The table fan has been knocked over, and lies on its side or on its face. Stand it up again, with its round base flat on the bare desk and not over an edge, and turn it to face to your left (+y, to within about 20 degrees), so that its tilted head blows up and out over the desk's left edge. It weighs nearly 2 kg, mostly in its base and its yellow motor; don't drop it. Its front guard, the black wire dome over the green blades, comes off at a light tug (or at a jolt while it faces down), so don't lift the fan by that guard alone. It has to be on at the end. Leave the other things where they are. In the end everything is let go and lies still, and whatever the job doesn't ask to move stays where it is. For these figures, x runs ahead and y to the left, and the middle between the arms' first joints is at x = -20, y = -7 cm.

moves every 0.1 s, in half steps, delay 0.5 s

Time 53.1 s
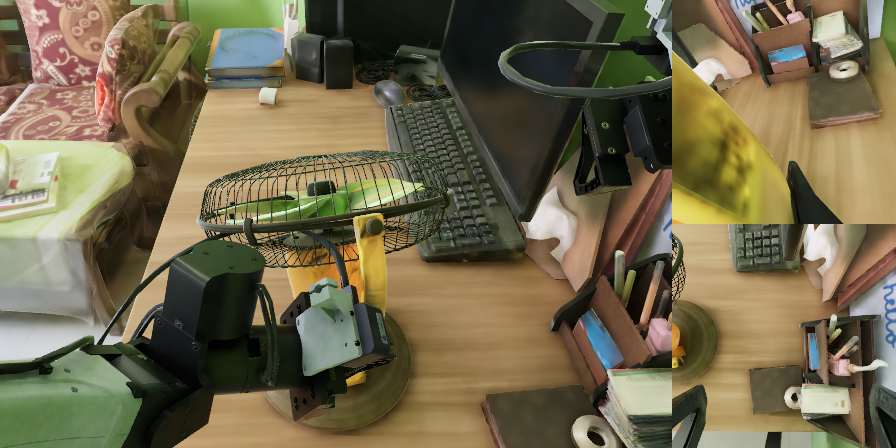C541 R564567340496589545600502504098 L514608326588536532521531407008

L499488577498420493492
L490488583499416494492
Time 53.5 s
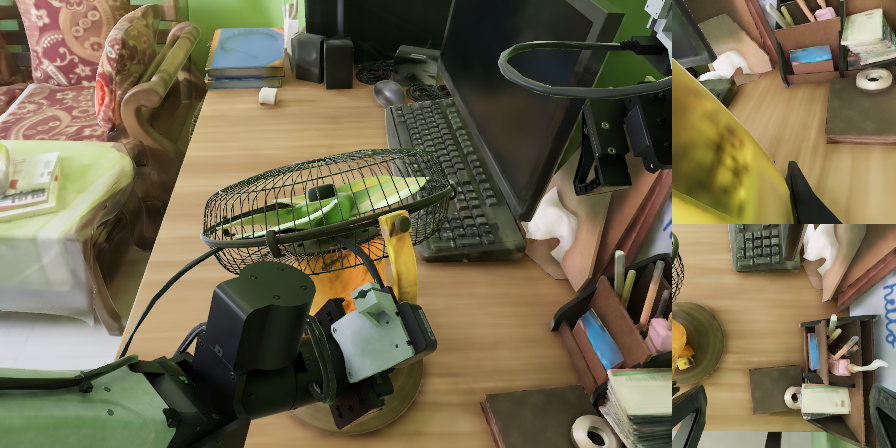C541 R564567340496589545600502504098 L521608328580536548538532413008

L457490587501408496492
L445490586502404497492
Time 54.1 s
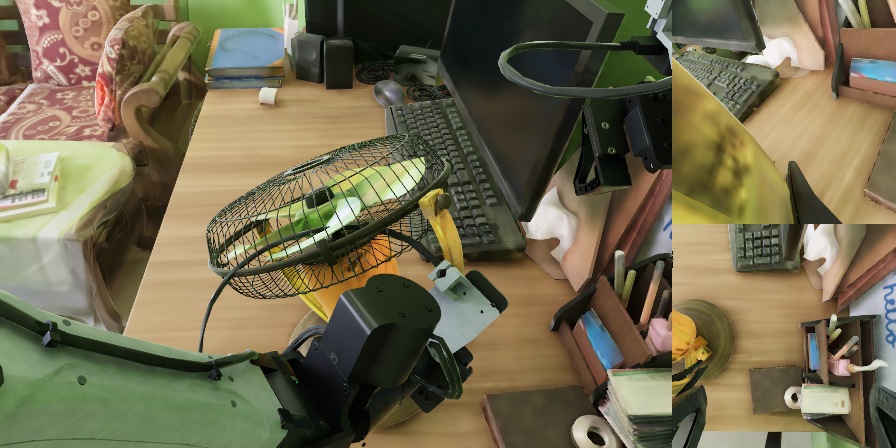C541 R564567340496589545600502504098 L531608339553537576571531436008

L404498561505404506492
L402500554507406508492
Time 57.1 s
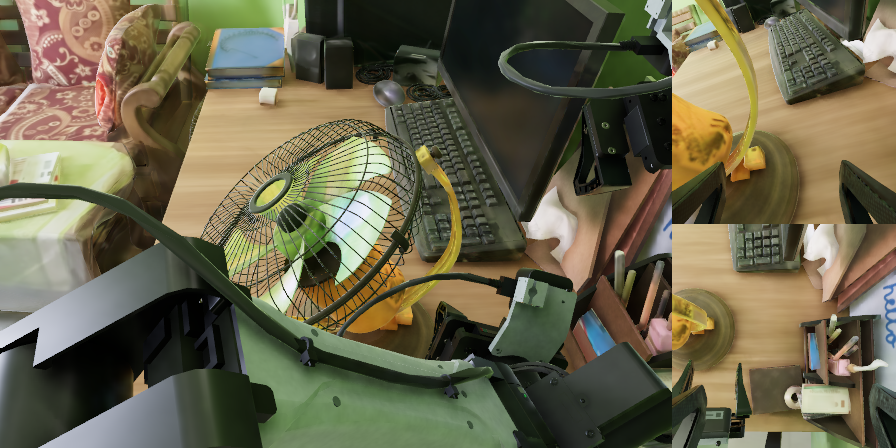C541 R564567340496589545600502504098 L534606337495531595595530495069

L504502501
L506502502
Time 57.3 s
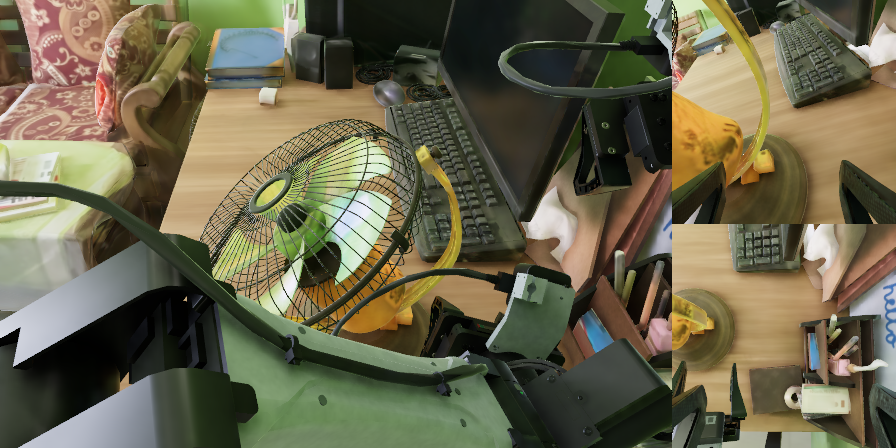C541 R564567340496589545600502504098 L533605337494529595595532496069

L506502502
L506502502
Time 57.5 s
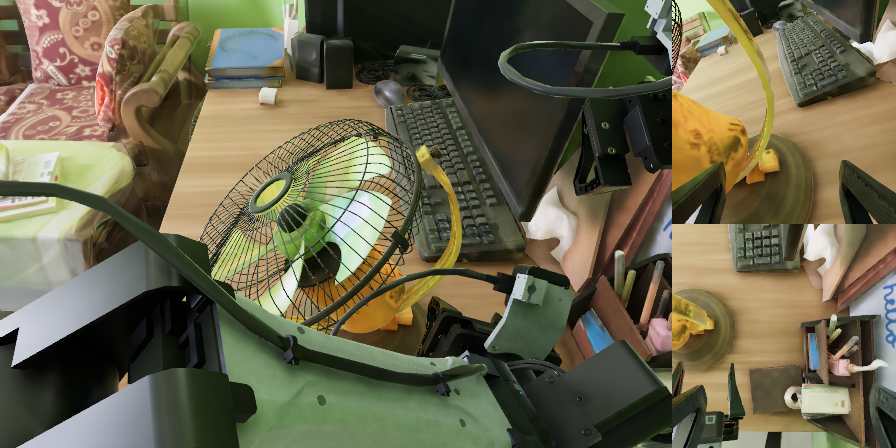C541 R564567340496589545600502504098 L533606337493530595594534496069

L504502501
L504502501
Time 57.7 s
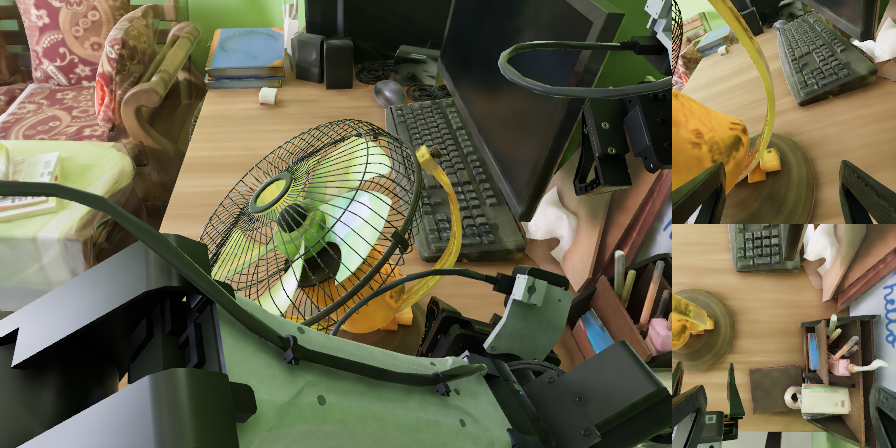C541 R564567340496589545600502504098 L532606337493530595594534496069

L503504500
L503504500
L502506501
L502506501
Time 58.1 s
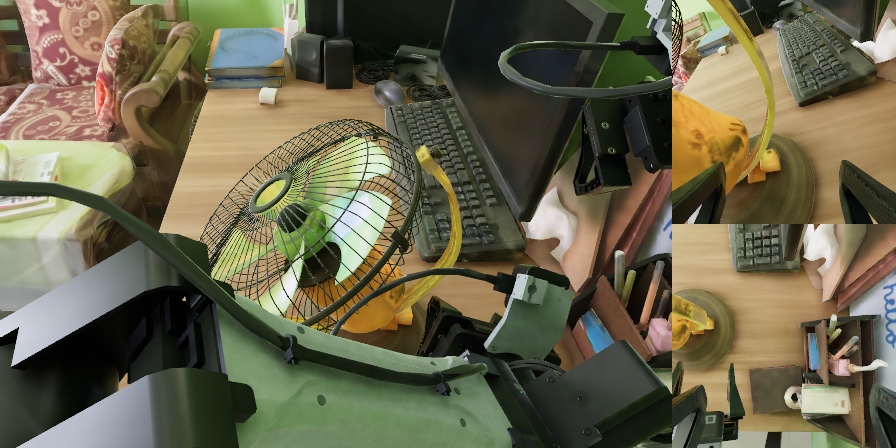C541 R564567340496589545600502504098 L533605337493529595594534496069

L502506501
L503506500
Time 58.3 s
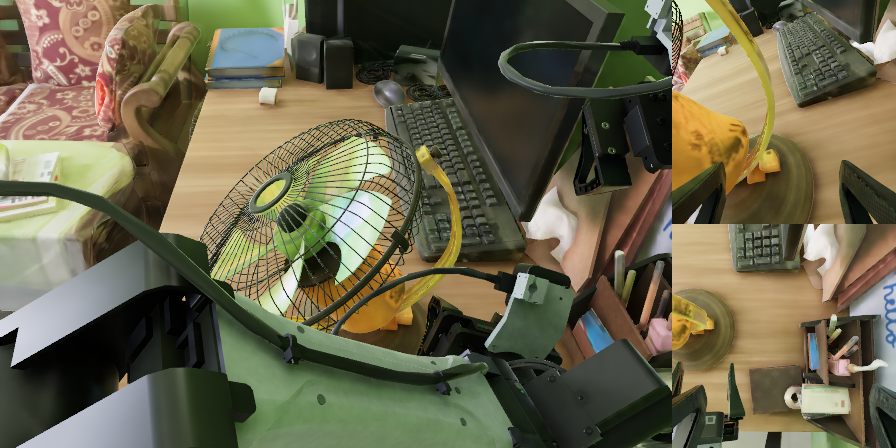C541 R564567340496589545600502504098 L533605337493529595594533496069

L503504500
hold
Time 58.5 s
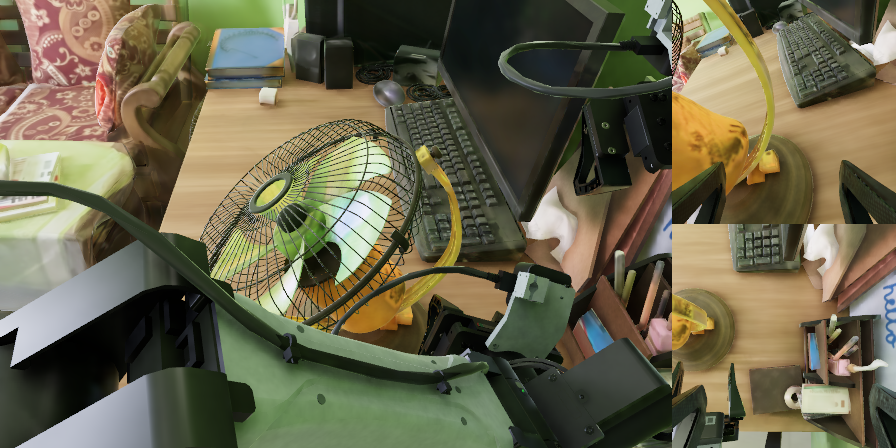C541 R564567340496589545600502504098 L533605337493529595594533496069

hold
hold
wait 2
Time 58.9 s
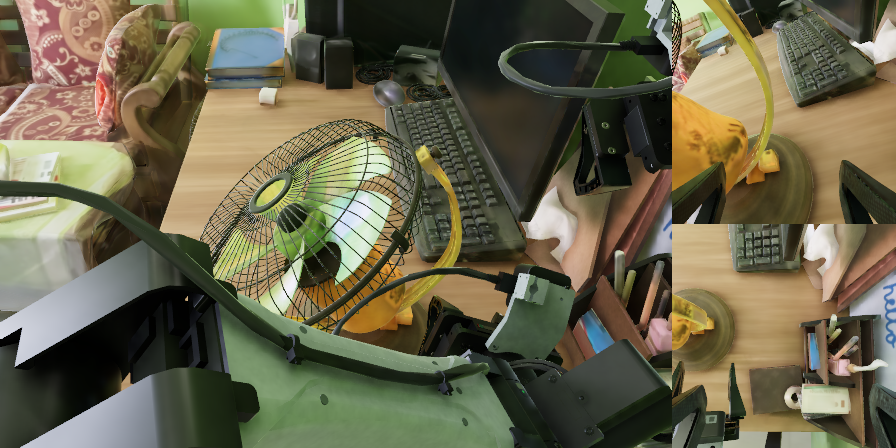C541 R564567340496589545600502504098 L533606337493530595594534496069

hold
hold
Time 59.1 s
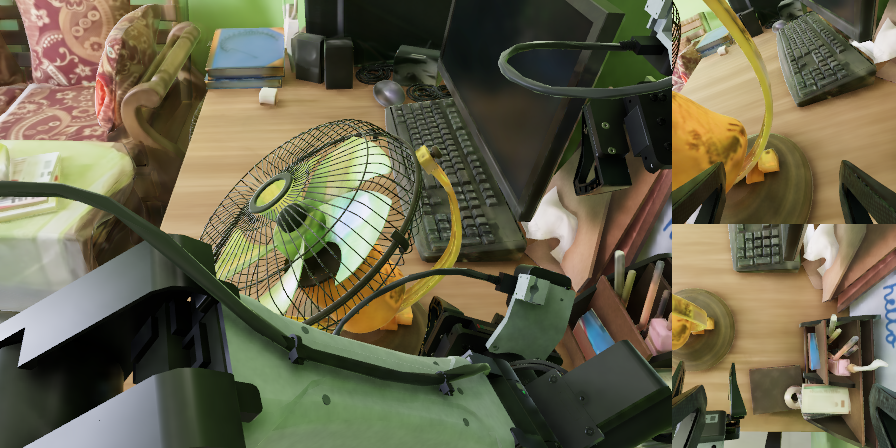C541 R564567340496589545600502504098 L533606337493530595594534496069

hold
hold
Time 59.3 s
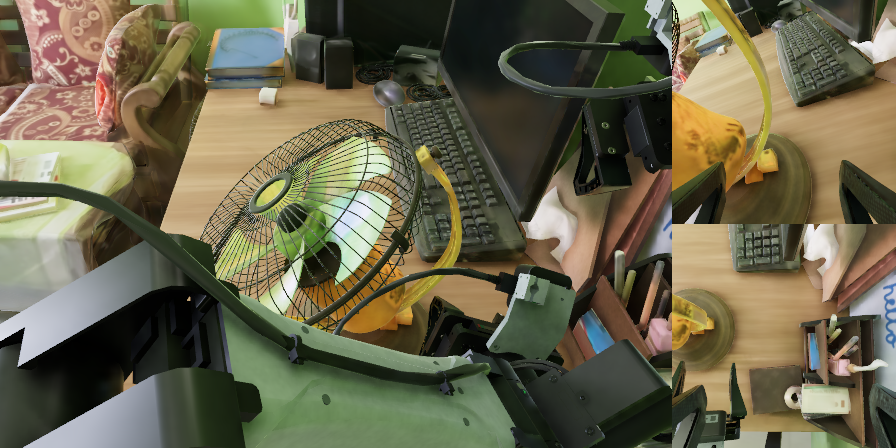C541 R564567340496589545600502504098 L533606337493530595594533496069

done
